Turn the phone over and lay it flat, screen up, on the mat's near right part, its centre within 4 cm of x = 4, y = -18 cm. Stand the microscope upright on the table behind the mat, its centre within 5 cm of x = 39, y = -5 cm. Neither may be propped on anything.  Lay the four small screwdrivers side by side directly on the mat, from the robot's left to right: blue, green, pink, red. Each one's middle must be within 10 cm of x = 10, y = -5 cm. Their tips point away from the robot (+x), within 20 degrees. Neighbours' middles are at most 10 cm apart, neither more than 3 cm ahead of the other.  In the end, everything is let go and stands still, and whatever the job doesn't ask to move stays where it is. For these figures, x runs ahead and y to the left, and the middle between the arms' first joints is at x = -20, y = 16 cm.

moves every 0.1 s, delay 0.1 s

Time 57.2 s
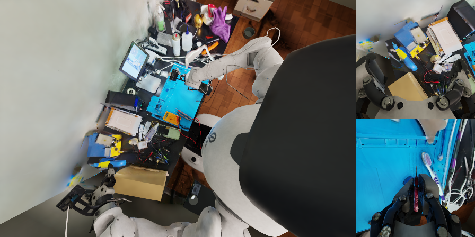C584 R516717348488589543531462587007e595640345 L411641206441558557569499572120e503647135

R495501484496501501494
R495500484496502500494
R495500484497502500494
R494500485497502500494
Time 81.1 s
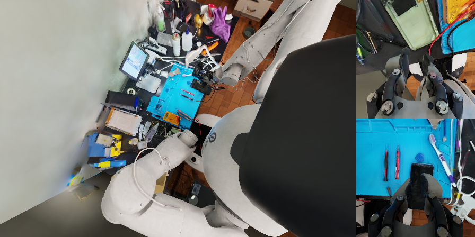C584 R532699338446581525536496593017e602582353 L497711238486599507565504576021e468581213

L491499469497503502500
L489499462496503502500e498490493
L493499474497502502500e501492498
L492501474497502502500
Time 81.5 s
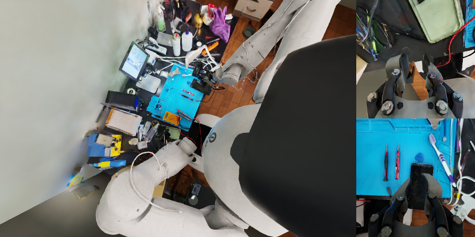C584 R532699338446581525536496593017e602582353 L494711227483599504567508574021e467579210

L491502469497503502500
L489503461497502502500
L493502473
L493505474498501501500
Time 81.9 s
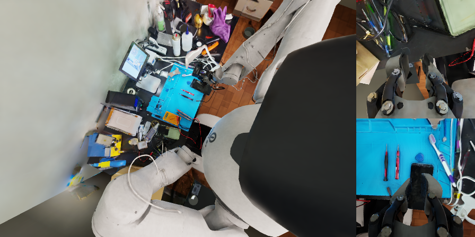C584 R532699338446581525536496593017e602582353 L490712216481598502569512571021e466578208

L490508472
L491510467498501500500
L493508473
L495507480e493508488
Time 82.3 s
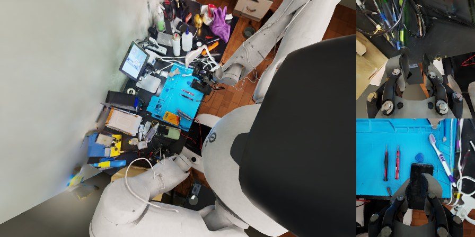C584 R532699338446581525536496593017e602582353 L486714206479598501570514570021e464579205

L496507483e493508488
L497507485
L497506489
L497505492
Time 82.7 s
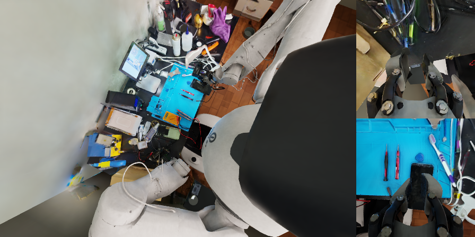C584 R532699338446581525536496593017e602582353 L484717200480598501570514570021e463581202

L498504493
L498503494
L498503494
L498503494
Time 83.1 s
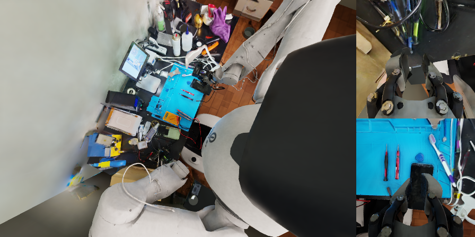C584 R532699338446581525536496593017e602582353 L483718197480598500570514570021e462582201

L499503494
L500502496
L500501498
L501501500
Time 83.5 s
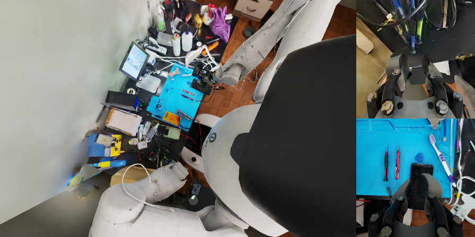C584 R532699338446581525536496593017e602582353 L482719196480598500570514570021e462583201

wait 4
L500502499498501502500
L500504497496501504500
L501506497496502504500
L502505499498501502500
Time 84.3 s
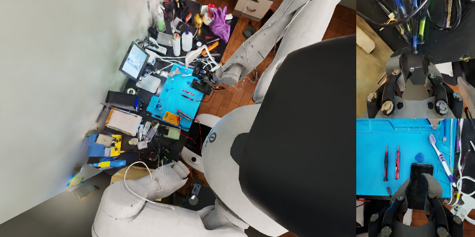C584 R532699338446581525536496593017e602582353 L482720194476597497570520569021e462585202

L501505499498501501500
L500505499498501502500
L500506498498501503500
L501505498
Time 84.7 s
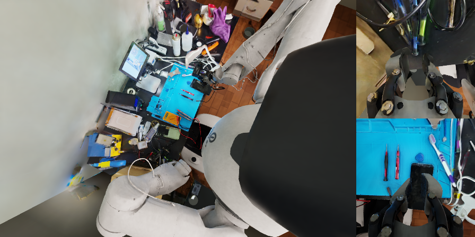C584 R532699338446581525536496593017e602582353 L481722194473596494570524567021e462589204

L501505499
L499505500
L499506499499501500500
L499506498
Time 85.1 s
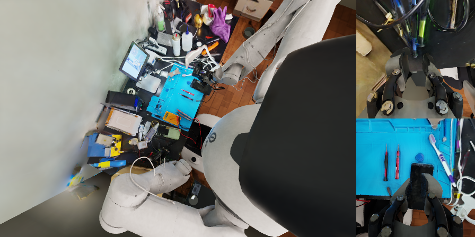C584 R532699338446581525536496593017e602582353 L481724194472596494570525567021e462592204

L498507498
L499505499
L500503499
L500502499
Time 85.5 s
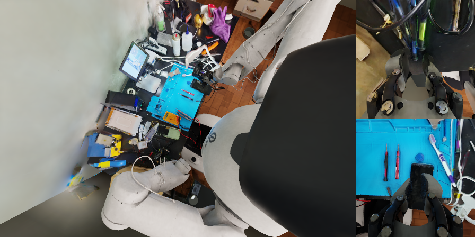C584 R532699338446581525536496593017e602582353 L481726193471596494571526566021e462593205

L500502499
L500503499
L501503499
L501503499
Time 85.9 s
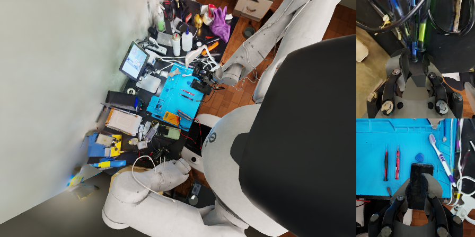C584 R532699338446581525536496593017e602582353 L481726193471596494571526566021e463594205

L500503499
L500500500
hold
L500498500
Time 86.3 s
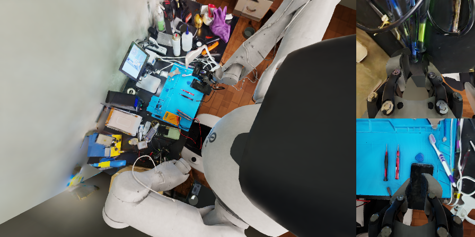C584 R532699338446581525536496593017e602582353 L481727194472596494571525566019e463594205

L500497500
L501498500
L502499499500500500480
L501499499500500500480
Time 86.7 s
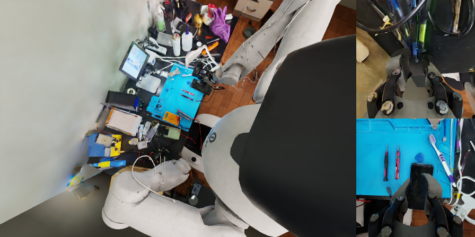C584 R532699338446581525536496593017e602582353 L480726194471596494571526566015e463594205

L502500499500500500489
L502500499500500500489
L501500500500500499489
L500497497
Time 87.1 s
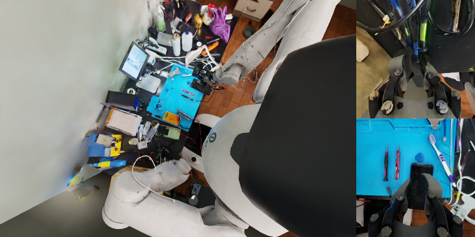C584 R532699338446581525536496593017e602582353 L481726194471596494571526566011e462594205

L498494494
L504495488
L511496485
L516497481
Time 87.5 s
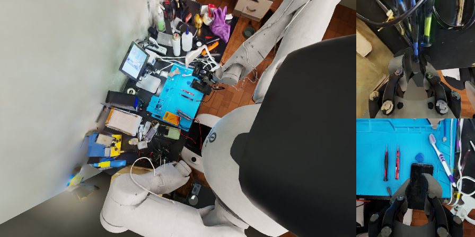C584 R532699338446581525536496593017e602582353 L482724191471596494571525566011e462593204

L517498481
L514497486
L511496490
L507494495
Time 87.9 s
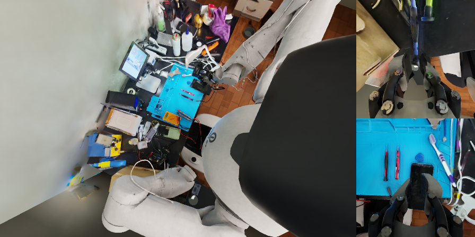C584 R532699338446581525536496593017e602582353 L487723186472596494571525566011e461596201

L507493497
L505491501
L504490504
L503483510e504483510
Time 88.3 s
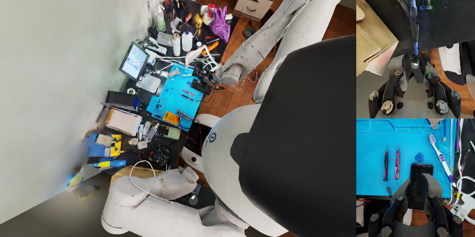C584 R532699338446581525536496593017e602582353 L490720185472596493571525566011e461594201

L504476515e506475512
L502483513
L500494505
hold
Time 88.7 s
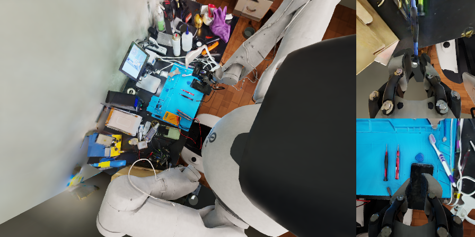C584 R532699338446581525536496593017e602582353 L491714189472596494571525566011e462588204

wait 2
L502497515501499500490
L503494529501497499490
L502494534503498499490
L501496536504498500490
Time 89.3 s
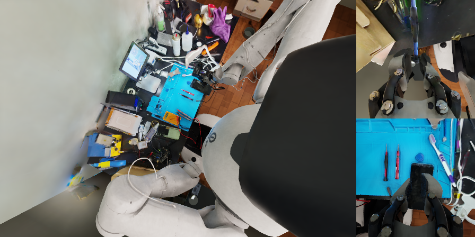C584 R532699338446581525536496593017e602582353 L492712194473596493569524568011e463586205

L503496537503496499490e509490515
L504496541503496498490e510488517
L501497531503498499490
L503499530503497500490
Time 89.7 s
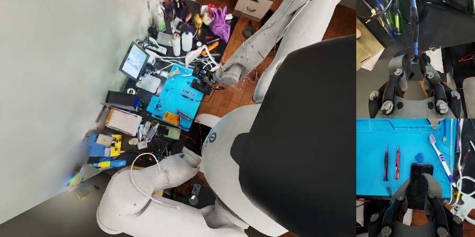C584 R532699338446581525536496593017e602582353 L494711208476597495566520572011e466582210

L507500533503496499490
L510500540504496498490e509498514
L506500528503497498490e509496514
L505500530504497499490
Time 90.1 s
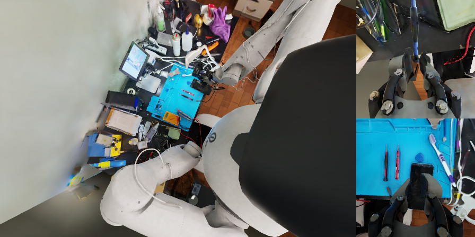C584 R532699338446581525536496593017e602582353 L497711220478597497563516576011e468582213

L507500533503495499490
L510501539504495498490
L507501529503497498490
L507501528503497498490
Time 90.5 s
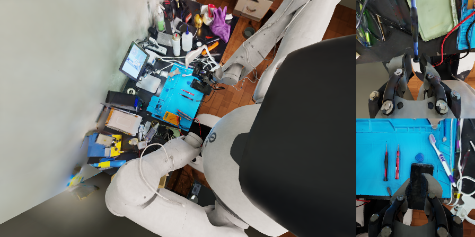C584 R532699338446581525536496593017e602582353 L500711232480598500559512580011e470582217

L509501532503495498490e508504512
L511501538504495498490e509506514
L507501529503497499490
L507501528502496498490
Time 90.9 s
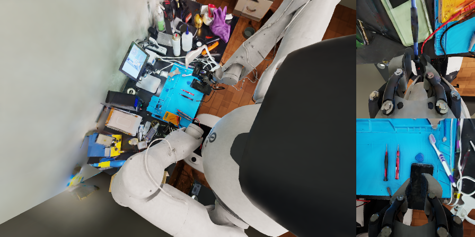C584 R532699338446581525536496593017e602582353 L503711244482598503554507584011e473584221

L509501532503495498490
L511501539504495498490
L508501528503497499490
L507501528503496498490
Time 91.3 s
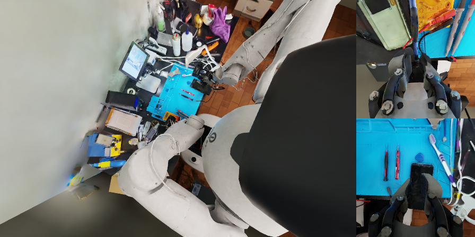C584 R532699338446581525536496593017e602582353 L507712256484599505549503587011e475587225

L509502532503495498490
L511501538504495498490
L508501527502496498490e504514505
L507504527502497498490e504517505
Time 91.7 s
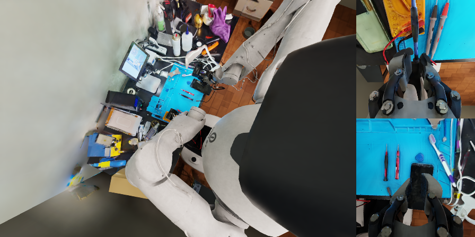C584 R532699338446581525536496593017e602582353 L510712268486599508544499590011e478591228

L509507532503496498490
L512508537503496498490
L507505523501497499490
L505509519
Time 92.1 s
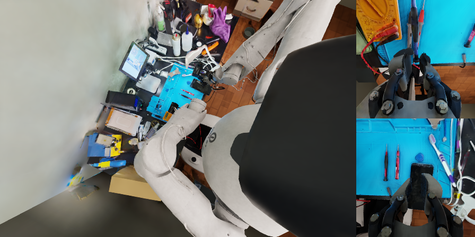C584 R532699338446581525536496593017e602582353 L514715279488599510540495592011e482597232

L505513520e510521506
L506513518e509522505
L506512514
L505511512
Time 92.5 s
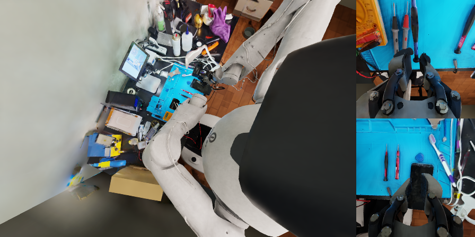C584 R532699338446581525536496593017e602582353 L515719286488599510539495592011e486603234

L502508508
L500508504
L500509503
L500507502
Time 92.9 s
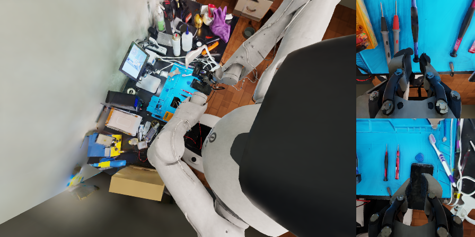C584 R532699338446581525536496593017e602582353 L517722289488599510539495592011e488607236

L500506502e499509497
L499506501e498510496
L500507500
L500507501
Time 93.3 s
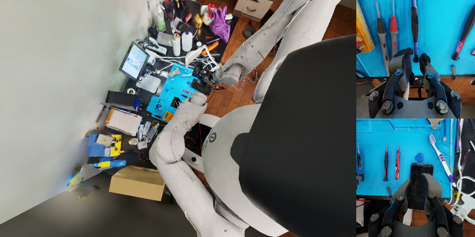C584 R532699338446581525536496593017e602582353 L517725289488599510539495592011e489610235

L499507501
L500504501
hold
hold
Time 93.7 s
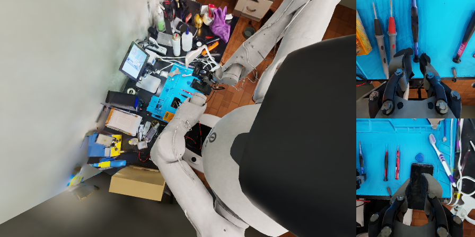C584 R532699338446581525536496593017e602582353 L517726290488599510539495592011e490611235

hold
L499501500501500500514
L499501500501500500510
L499500499500500500508
hold
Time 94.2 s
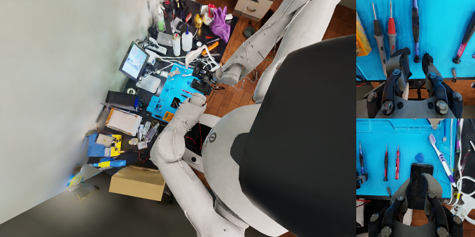C584 R532699338446581525536496593017e602582353 L517727290488599511539495592020e489611235

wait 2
L501492499
L502485499
L501484498
L499487497
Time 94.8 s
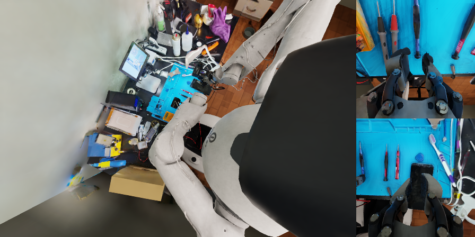C584 R532699338446581525536496593017e602582353 L517723289488599511539495592020e487609235

L497488493
L495488491
L492485484
L489482479
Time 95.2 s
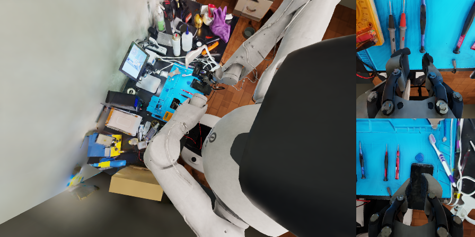C584 R532699338446581525536496593017e602582353 L516719286488599511539495592020e484605232

L486484473499503500508
L486488470499505501508
L487491470499505501505
L486495469498506502500e490477490
